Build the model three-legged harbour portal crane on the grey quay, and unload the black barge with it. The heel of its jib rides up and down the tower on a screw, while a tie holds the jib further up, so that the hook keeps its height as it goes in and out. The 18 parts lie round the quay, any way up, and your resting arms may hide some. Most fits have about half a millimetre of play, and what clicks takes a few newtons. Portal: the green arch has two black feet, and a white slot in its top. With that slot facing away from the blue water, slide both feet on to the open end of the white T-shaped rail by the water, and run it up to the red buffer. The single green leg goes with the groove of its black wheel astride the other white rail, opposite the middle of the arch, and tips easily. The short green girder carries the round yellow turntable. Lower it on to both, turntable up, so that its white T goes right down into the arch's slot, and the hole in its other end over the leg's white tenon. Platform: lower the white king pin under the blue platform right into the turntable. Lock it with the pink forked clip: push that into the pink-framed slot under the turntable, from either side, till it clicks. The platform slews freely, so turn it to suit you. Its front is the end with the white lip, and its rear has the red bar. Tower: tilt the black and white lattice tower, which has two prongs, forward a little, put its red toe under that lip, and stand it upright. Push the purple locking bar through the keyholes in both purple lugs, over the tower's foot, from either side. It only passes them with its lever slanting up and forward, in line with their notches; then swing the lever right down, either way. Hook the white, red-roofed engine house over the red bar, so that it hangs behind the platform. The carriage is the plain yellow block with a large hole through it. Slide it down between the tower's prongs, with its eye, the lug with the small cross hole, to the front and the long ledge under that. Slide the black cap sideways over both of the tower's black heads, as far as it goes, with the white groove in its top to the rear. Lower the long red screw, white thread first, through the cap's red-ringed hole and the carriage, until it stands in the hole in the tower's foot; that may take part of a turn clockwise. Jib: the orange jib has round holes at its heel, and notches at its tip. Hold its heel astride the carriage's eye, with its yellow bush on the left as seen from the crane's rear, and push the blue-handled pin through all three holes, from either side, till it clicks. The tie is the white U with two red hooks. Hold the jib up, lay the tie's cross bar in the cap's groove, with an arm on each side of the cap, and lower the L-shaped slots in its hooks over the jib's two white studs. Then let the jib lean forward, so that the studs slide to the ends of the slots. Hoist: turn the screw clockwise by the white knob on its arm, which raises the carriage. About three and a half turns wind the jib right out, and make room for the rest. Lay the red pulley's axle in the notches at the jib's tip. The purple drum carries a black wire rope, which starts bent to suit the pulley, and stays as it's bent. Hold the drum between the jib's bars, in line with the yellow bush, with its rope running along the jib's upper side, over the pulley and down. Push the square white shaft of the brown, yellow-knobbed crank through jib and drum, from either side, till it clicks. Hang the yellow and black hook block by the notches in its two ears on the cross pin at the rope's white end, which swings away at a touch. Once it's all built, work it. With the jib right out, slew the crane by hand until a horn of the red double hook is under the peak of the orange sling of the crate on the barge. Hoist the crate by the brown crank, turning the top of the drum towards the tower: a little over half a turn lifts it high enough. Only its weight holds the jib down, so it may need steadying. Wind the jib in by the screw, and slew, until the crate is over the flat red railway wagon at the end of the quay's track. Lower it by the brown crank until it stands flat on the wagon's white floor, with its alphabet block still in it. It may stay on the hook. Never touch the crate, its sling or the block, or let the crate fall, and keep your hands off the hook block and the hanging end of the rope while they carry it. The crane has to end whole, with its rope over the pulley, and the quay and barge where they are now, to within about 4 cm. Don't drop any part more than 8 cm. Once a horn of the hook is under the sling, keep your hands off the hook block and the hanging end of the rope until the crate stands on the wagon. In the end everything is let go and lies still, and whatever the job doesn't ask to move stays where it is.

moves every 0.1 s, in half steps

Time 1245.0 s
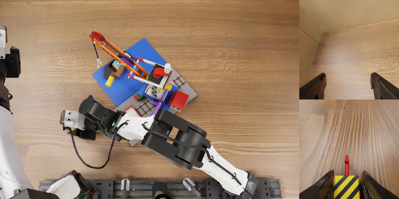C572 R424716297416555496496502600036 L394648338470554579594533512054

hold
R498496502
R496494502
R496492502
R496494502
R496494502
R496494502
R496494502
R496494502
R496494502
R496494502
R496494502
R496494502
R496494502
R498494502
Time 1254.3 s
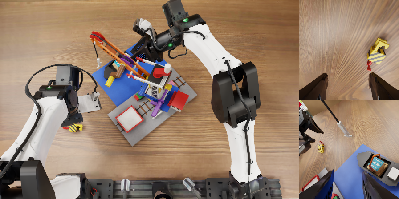C572 R480683352412544479499542591036 L427702307469595510531520407049

R511512491494498502500 L499526454473526516500
R509510493496498504500 L499524454473526516500
R505506492 L501524452473526514500
R500502494 L499520460477522512500
L497518464479520511500
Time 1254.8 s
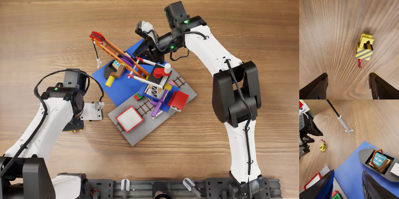C572 R482685350412542478499544590036 L428704302464593504518511402049

R498496500 L497518464479518511500
L499518460479520511500
L499518460479520513500
L499518460479520513500
L496514466481516511500
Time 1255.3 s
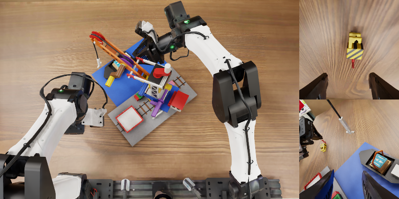C572 R482685350412542478498544590036 L428705299461592500509504401049

L496512472485512509500
L496512476487508507500
L496512478490508505500
L496512478490506505500
L496510478490506505500
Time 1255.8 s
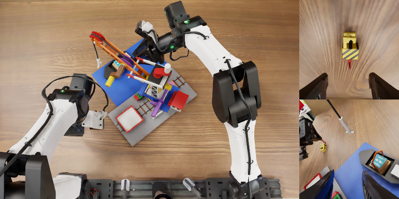C572 R482685350412542478498544590036 L428706297460591498507501400049

L497508484492506503500
L499504490496504502500
L498502494
hold
hold
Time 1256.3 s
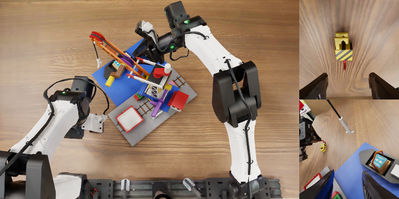C572 R482685350412542478498544590036 L428707295458591496505498400049

hold
L493512508502498502500
L487524513
L487524511
L487522507502500500500
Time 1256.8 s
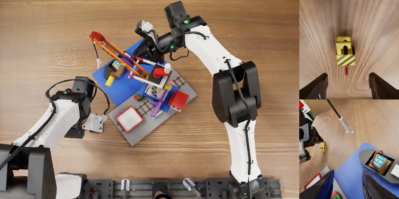C572 R482685350412542478498544590036 L427710296458591497504498400049

L485520509
L488516505
L490514503
L490516503
L492512503
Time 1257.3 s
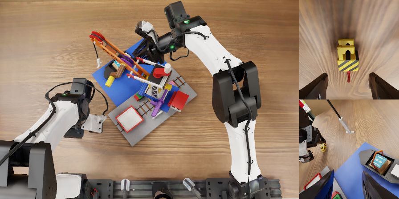C572 R482685350412542478498544590036 L426713297458591498503499400049

L490514501
L490514503
L490512503
L490512503
L490514505
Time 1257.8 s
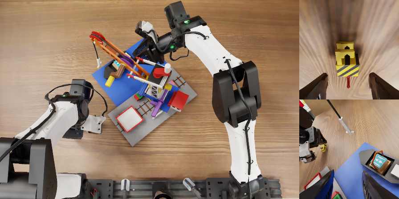C572 R482685350412542478498544590036 L425715297458591498503499400049

L490512503
L492508501
L494504504
L494504504
L496504504
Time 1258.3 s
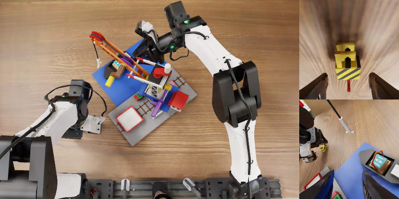C572 R482685350412542478498544590036 L424716297458591498503499400049

L496502502
hold
hold
hold
hold
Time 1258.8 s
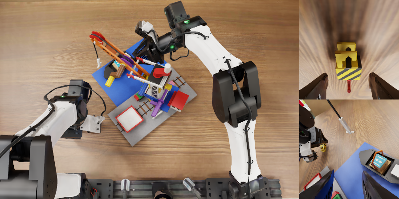C572 R482685350412542478498544590036 L424716297458591498504499400049

L500500502500500502460
L500500500500500502460
L500500502500500500473
L502500502500500500475
L502500502500500500475
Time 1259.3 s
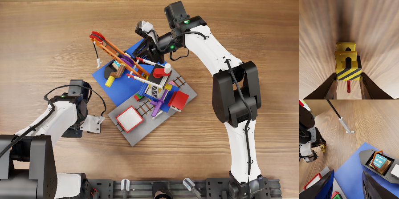C572 R482685350412542478498544590036 L424716297458591497504499400026

L500500502500500500475
L500482500
L500464498
L502448502
L501432520510500501490
L500444530514500501490
L500462526514500501490
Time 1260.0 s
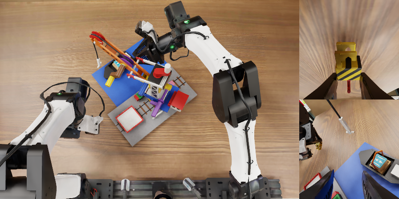C572 R482685350412542478498544590036 L423710295457590494504495400026

L501474518510498501490
L501476516508498501490
L501476518510498501490
L501478520510498501490
L501482516510500501490
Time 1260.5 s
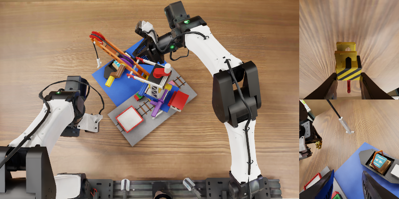C572 R482685350412542478498544590036 L423709296457590496505497400026

L499488508
L500494502
hold
hold
hold
L509504519511492491490
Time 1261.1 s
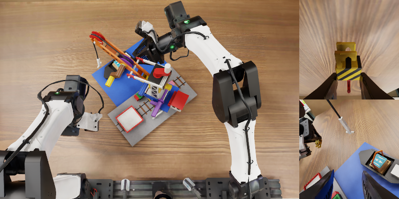C572 R482685351412542478498544590036 L423707297457590497505500400026

L516510535523482484490
L523512548532474476490
L527514550534472472490
L527512548532470468490
L527512548532470468490
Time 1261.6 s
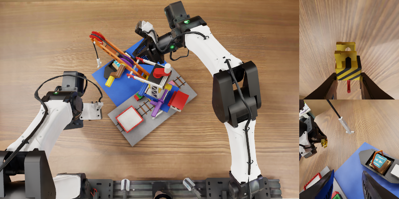C572 R482685351412542478498544590036 L426709306466593511519519404026

L529510548530470466490
L529508548531470464490
L527504548531470462490
L527502550531472460490
L529500550529474460490
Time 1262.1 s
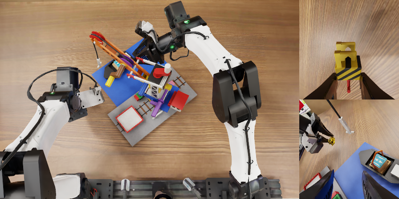C572 R482685351412542478498544590036 L430708317479594529540535415026

L529496548529474460490
L529494548527476458490
L527492550527476456490
L527488550527478456490
L527484548527480454490
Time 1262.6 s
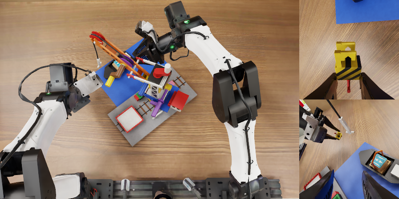C572 R482685351412542478498544590036 L433704329493588547559542431026

L527482546527482454490
L527480546525484452490
L527478542525486452490
L525476538524488450490
L526472536524490450490
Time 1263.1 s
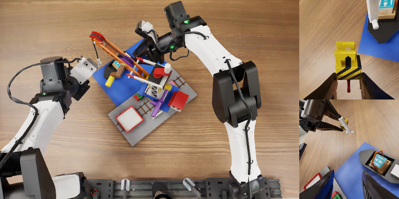C572 R482685351412542478498544590036 L436695341506575566576539448026

L526472532522494449490
L526472528522498447490
L526474524520500447490
L527494522518502447490
L527516518516506447490
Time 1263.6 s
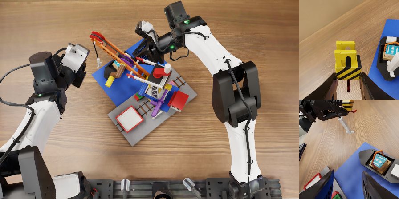C572 R482685351412542478498544590036 L438683351520553582587529460026

L525556510512508447490
L524580500506510450490
L525586490499512458490
L524578478495512464490
L522562471496512470490
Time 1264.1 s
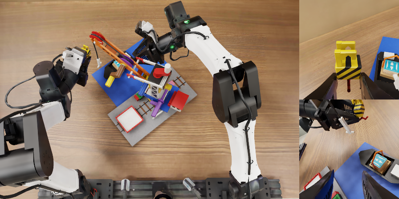C572 R482685351412542478498544590036 L440691355532536588591515461026

L520554469496512476490
L518552469495512480490
L516548469495510482490
L514546469495510482490
L512546469495508484490
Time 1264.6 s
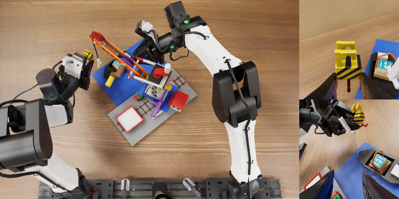C572 R482685351412542478498544590036 L441695354537529588591508459026

L512546471495508484490
L510540471493508487490
L510534473491508489490
L508526476492506493490
L508526478494506494490
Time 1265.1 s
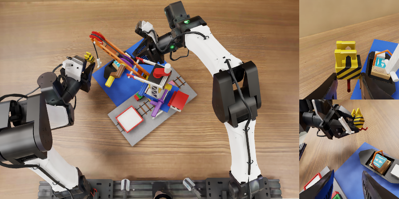C572 R482685351412542478498544590036 L442697353539528588591505458026

L508526478494506496490
L508526476492506495490
L505522480494504496490
L503512488
L502506494
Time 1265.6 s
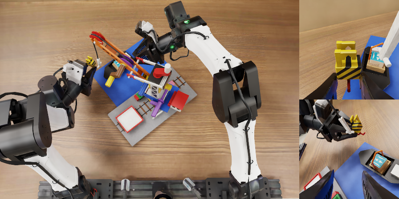C572 R482685351412542478498544590036 L443700350542529586590502456026

hold
hold
hold
L506498498
L514500499
L514500499
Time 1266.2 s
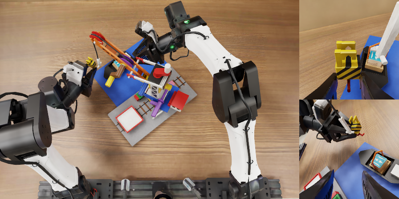C572 R482685351412542478498544590036 L443700349542529586590501456026

L514500499
L516500499
L514498499
L514496501502498502490
L514494501
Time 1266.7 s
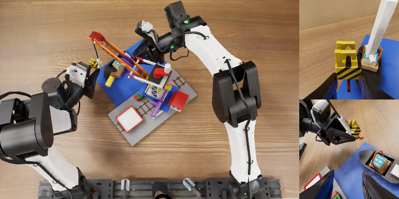C572 R482685351412542478498544590036 L446701348543529585589501455026

L512494501
L508496503
L502494504
L502492506
L502492506
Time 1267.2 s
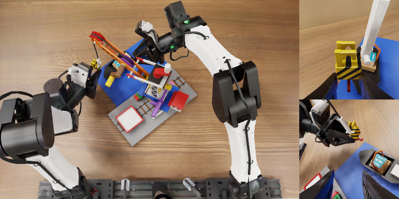C572 R482685351412542478498544590036 L447701348543529585589500455026

L502494504
L502492504
L500492504
L500492502
L500492502
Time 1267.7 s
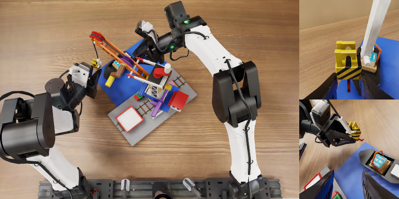C572 R482685351412542478498544590036 L447701348542530586590501456026

L500492502
L500492502
L500494500
hold
hold
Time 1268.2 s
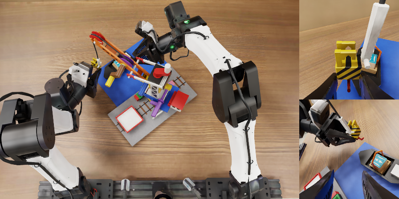C572 R482685351412542478498544590036 L447700348542529586590502456026

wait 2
L504500498
L506500496
L510502495
L510502495
L508502495
L506504494
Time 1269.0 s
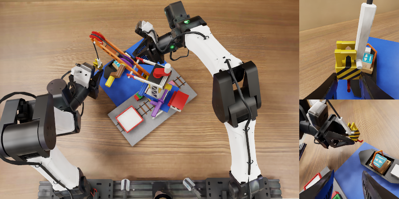C572 R482685351412542478498544590036 L449700347543529586589502455026

L506502494
L508504495
L508504495
L506504496
L502504498
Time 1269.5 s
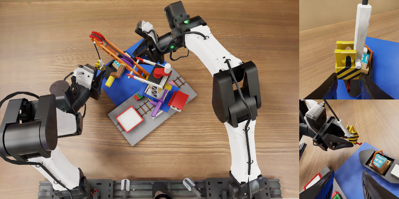C572 R482685351412542478498544590036 L451700347543529586589502455026

hold
hold
hold
hold
hold
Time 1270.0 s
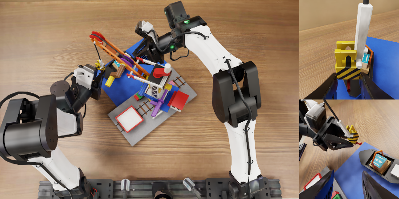C572 R482685351412542478498544590036 L451700347542529586590502456026

hold
L494502502
L490502501502500500490
L486502503
L486504505
L484508505
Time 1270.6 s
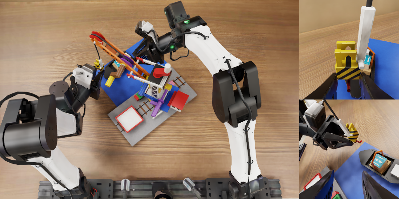C572 R482685351412542478498544590036 L450699347541527587590503457026

L483508507
L485508509
L485508511
L485506513
L483506515
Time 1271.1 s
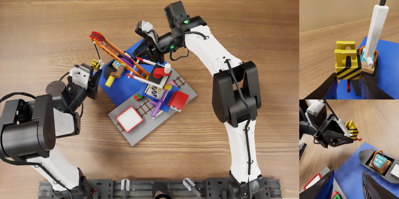C572 R482685351412542478498544590036 L448699347541527587590502457026

L487506513
L491508511
L495510510
L495510510
L493510510
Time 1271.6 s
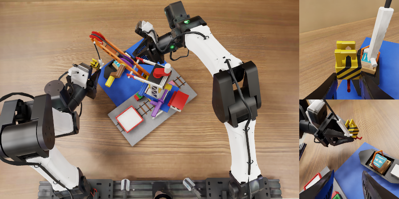C572 R482685351412542478498544590036 L447699348541527587590502457026

L493510510
L495508508
L498506504
hold
hold
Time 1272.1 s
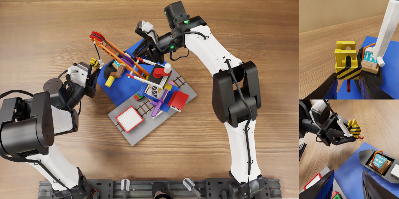C572 R482685351412542478498544590036 L446700349542527586589502455026

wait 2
L504500498
L510500497498498500490
L514500495
L512500495496496502490
L515498491496494502490
L515492491498494502490
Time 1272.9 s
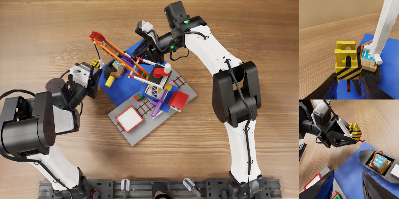C572 R482685351412542478498544590036 L448702348542530586589502455026

L513486491500494502490
L511488487498492500490
L509490487498494500490
L507492486
L505490488
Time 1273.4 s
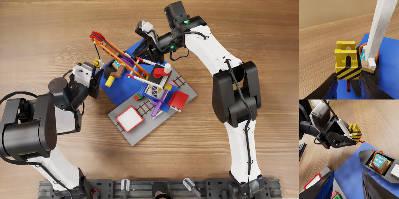C572 R482685351412542478498544590036 L449701348541531586590502457026

L505490488
L505490488
L507490488
L505492492
L502496496
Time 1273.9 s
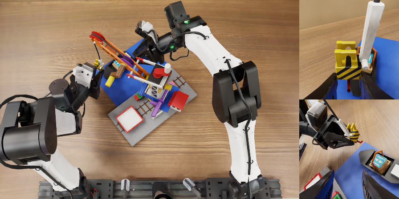C572 R482685351412542478498544590036 L450700347540531586591502458026

hold
hold
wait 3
L502498498502500498490
L502498496
L502498496
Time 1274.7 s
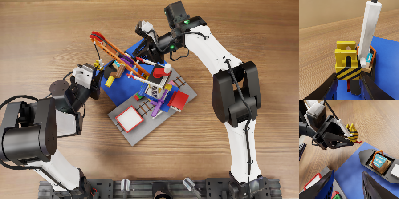C572 R482685351412542478498544590036 L450700346539531587591501458026

hold
hold
hold
hold
hold
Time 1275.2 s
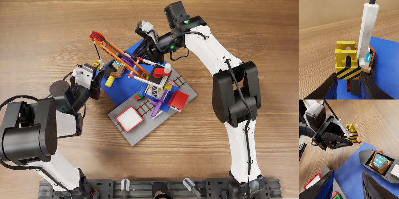C572 R482685351412542478498544590036 L450700346539530587591501458026

hold
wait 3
L504502498
L506502498500502498490
L504504498
L502506498
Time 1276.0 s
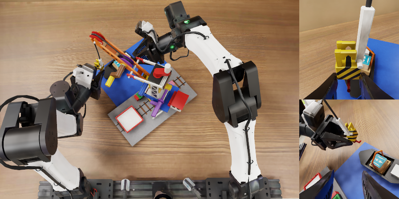C572 R482685351412542478498544590036 L450699347540528587591502458026

L504510496
L506512496
L506512498
L502512498
L500512498
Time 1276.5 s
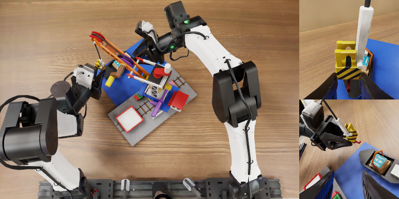C572 R482685351412542478498544590036 L451699346540528587591502458026

L500512498
L500512498
L500512498
L500508498
hold
hold
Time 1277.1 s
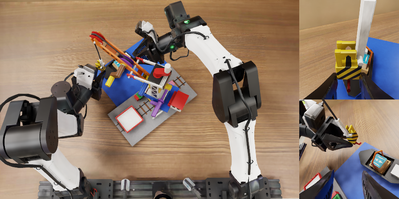C572 R482685351412542478498544590036 L451700346540529587591501458026

hold
L498500500
L496498500
L496496500
L498494500
L498494500
L498494500
L496492502
L496492502
L498492502
